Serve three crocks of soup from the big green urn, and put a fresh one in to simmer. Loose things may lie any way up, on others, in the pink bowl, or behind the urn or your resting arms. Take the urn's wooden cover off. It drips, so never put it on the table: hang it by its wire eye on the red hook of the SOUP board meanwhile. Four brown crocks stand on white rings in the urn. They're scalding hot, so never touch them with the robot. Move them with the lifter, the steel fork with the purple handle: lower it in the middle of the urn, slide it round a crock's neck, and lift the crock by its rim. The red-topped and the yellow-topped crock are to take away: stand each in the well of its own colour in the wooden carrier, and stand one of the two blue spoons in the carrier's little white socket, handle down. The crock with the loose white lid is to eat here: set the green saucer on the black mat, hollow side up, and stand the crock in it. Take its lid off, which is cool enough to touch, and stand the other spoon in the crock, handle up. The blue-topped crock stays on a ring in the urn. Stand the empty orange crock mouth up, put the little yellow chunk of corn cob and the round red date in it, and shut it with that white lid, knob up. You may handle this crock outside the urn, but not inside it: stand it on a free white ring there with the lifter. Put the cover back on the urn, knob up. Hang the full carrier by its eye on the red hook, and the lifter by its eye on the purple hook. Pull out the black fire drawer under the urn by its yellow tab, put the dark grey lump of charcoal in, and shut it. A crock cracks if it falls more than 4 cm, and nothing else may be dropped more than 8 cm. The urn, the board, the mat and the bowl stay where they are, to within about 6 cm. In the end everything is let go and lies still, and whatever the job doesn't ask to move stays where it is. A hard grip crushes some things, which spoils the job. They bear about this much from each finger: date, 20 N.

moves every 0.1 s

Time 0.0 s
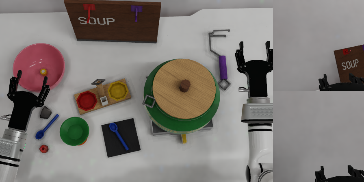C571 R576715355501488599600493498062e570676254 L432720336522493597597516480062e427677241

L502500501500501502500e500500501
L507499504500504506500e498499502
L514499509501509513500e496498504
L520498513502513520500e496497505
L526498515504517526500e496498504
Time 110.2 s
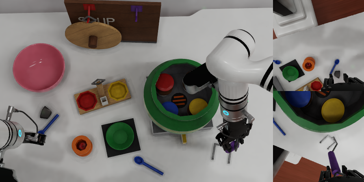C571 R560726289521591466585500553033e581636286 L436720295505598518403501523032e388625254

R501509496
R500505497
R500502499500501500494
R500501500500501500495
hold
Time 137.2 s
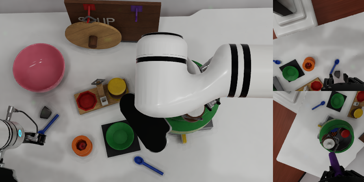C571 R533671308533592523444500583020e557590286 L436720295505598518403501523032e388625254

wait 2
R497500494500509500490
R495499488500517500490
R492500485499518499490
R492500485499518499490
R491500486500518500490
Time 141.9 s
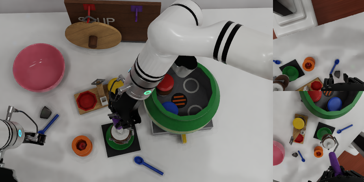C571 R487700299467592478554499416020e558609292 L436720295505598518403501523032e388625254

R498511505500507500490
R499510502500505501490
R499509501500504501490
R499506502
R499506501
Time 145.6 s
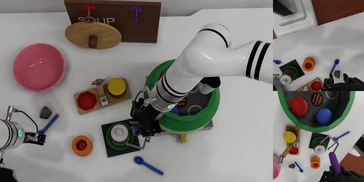C571 R498709297465592480548500412020e572615291 L436720295505598518403501523032e388625254

R500468500
R500479501
R500493501
hold
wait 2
R504488503500503500490 L510501501499496500500
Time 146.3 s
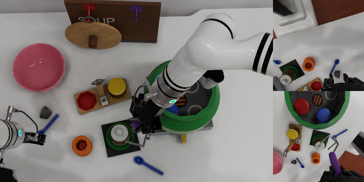C571 R498701297465592481548500412020e573610290 L437720295504598518402501521032e389626255

R507477507500506500490 L520503502497492499500
R510471513501507500490 L528504504495491499500
R513470515501508500490 L529505503494490500495
R514471515500507500490 L530505503495491499500
R517476518500507500490 L530505503495491499500
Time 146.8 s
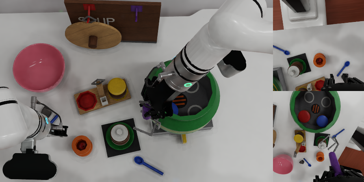C571 R504688304463592485536500407020e578603287 L450722297503599510400503502028e399632268

R520479522501508500490 L529505503494489500500
R521481522501508500490 L530505502494490500500
R523487523500508500490 L530505502495490499500
R525492525500508500490 L530505502495489499500
R526495525500508500490 L529504502494490500500
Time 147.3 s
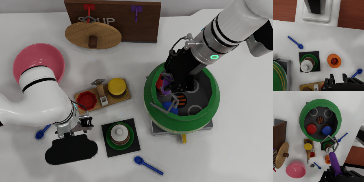C571 R515680316461592491523501403020e583600285 L464724299503600501402503481027e413636277

R525501524500508500490 L533504503494489500500
R524507523499508500490 L534505504494488499500
R521509519499507500490 L530504502495490499500
R512508511499505500490 L524503502496492499500
R507506506 L521503501496493499500
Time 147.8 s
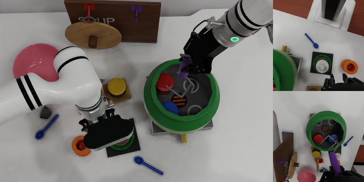C571 R524683326461592495512500401020e584603285 L478727301505600493407502462027e427639283

R505505505500502500490 L517502501497494500500
R505505504 L515501501498495500500
R504504503 L512501501498496500500
R503503503 L509501500498497499500
R502503502 L508501500498498499500
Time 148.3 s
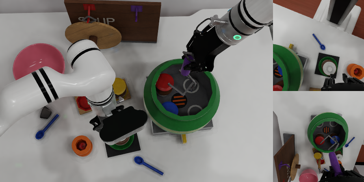C571 R526684327460592496510500401020e585604285 L483727302506599489411500455027e434639284

R501502500 L508501500499498500500
L509501500499497500500
L509501501499497500500
L506500501
L504500500
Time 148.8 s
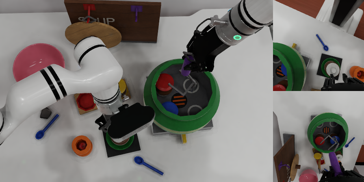C571 R526684327460592496510500401020e584604285 L486728303506599488412499452027e437639285

hold
hold
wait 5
L501507499
L502515497
L500522496499501500500
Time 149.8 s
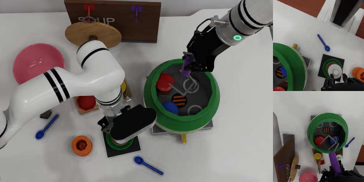C571 R526684327460592496510500401020e585604285 L487732302507599488412500452027e438641284

L499524496
L499521496
L500516496
L499511498
L498507498
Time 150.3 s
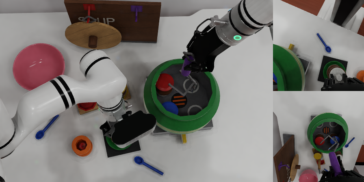C571 R526684327460592496510500401020e585604285 L488739301507599487412500452027e440645283

L498504499500500501494
L498502499500500500494
hold
L498501500
hold
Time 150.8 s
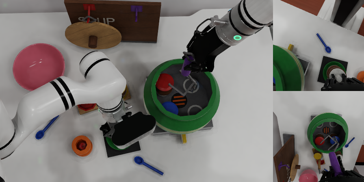C571 R526684327460592496510500401020e585604285 L488740301507599487412500452022e440646282

hold
L499500500500500501477
L499500500500500501477
L500500500500501500487
L500500499500501500487
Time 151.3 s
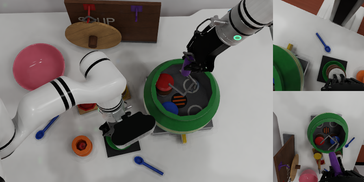C571 R526684327460592496510500401020e585604285 L487740301506599488412500453013e440645282

L500500499500500500487
L500495499
L500489500
L500480501
L501473502
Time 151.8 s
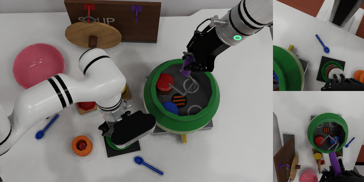C571 R526684327460592496510500401020e585604285 L487735301506599487412499452013e438643283

L501476502
L501482502
L501491501
L501496501
hold
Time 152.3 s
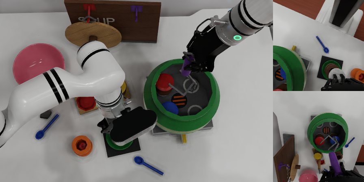C571 R526684327460592496510500401020e585604285 L487729301506599487412499452013e437640284

hold
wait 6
L489504497
L478507495499499499490
L467511493499497499490
L465511492499497499490
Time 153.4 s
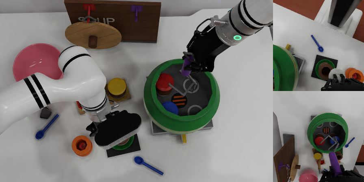C571 R526684327460592496510500401020e585604285 L479731298508599487413501451013e428642282

L467511493499497499490
L472509495
L477508495499498499490
L482507495
L485506496
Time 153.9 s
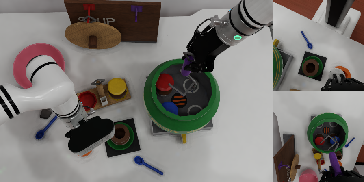C571 R526684327460592496510500401020e585604285 L467735296510598486414502448013e417644277

L488505496
L490504497
L492503498500499500490
L492503498
L492504498
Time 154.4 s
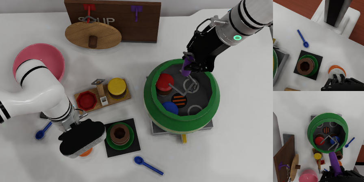C571 R526684327460592496510500401020e585604285 L463736294511598486415502447013e413644274

L492504498
L493503498499500499490
L495502498
L498501500
L500501500
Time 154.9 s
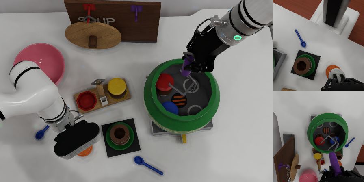C571 R526684327460592496510500401020e585604285 L461737294511598485415502447013e412644273

hold
L500504500
L499507500
L499509499
L500507498
L500507498
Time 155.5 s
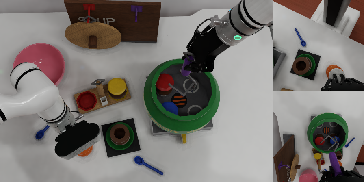C571 R526684327460592496510500401020e585604285 L461739294512598486415502447013e412645273

L500509499
L499509499
L500509498
L499508498
L500507498
